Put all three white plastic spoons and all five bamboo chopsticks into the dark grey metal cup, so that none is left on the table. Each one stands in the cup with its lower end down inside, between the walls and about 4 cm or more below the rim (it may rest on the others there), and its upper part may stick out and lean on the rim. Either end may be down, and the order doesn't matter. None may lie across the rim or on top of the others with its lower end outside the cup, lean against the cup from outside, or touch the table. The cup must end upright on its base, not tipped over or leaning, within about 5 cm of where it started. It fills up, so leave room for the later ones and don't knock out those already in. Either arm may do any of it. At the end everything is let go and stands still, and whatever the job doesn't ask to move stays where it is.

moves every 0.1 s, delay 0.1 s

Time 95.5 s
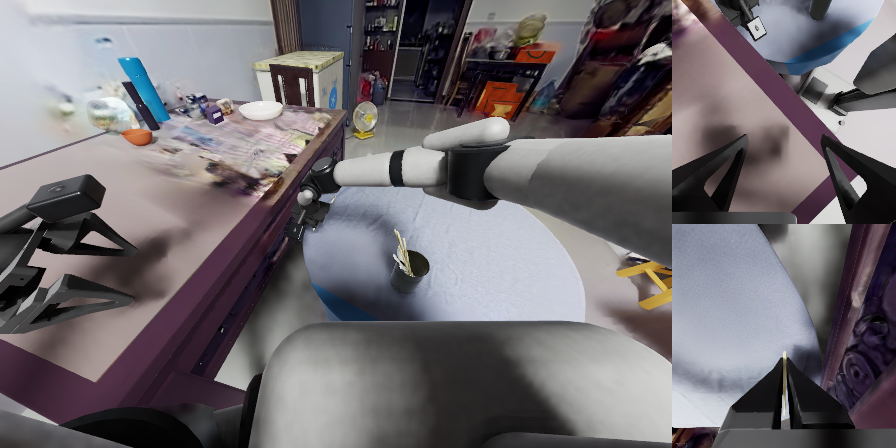C546 R482619365506598517407499538004e549533310 L426565289542587526553500415089e440508192

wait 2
R510487495500503500497
R519474489500506500497
R532456485497511501497
R539446484495515503497
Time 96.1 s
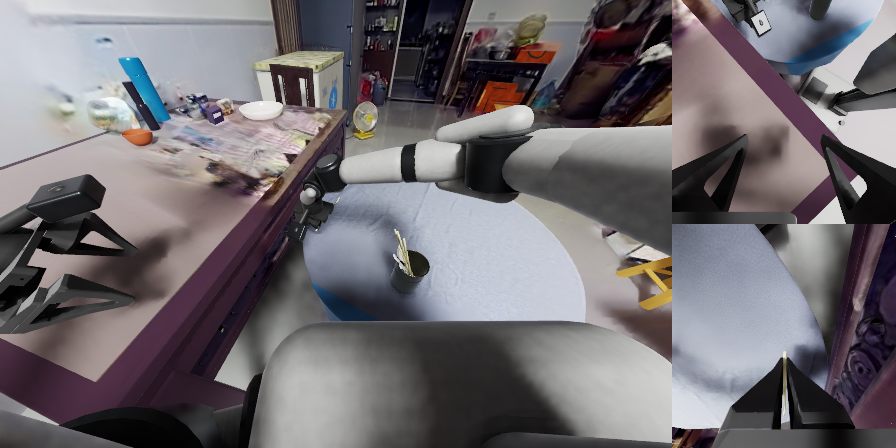C546 R486614360506599513410500543004e555529309 L426565289542587526553500415089e440508192

R542443482492519506497
R540441483491522508497
R539442480489525511497
R539443479489527513497
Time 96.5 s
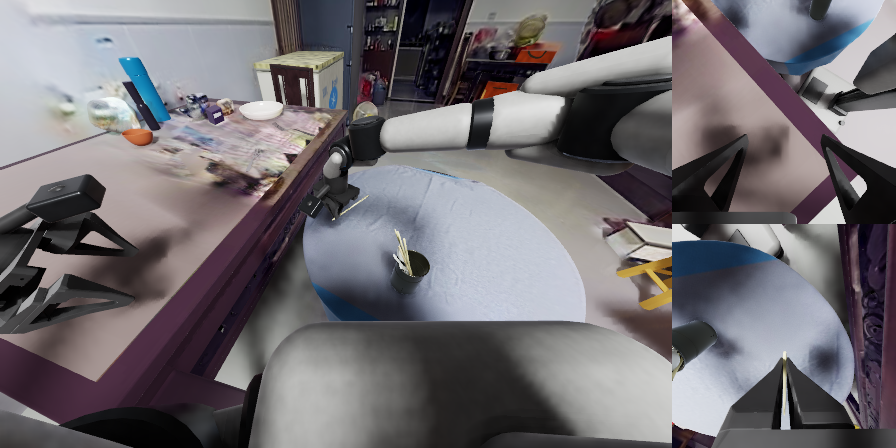C546 R501593350499600498425500566004e573515302 L426565289542587526553500415089e440508192

R537446480489527515497
R535450481490527516497
R531455482492527518497
R529458483494527520497e544494453
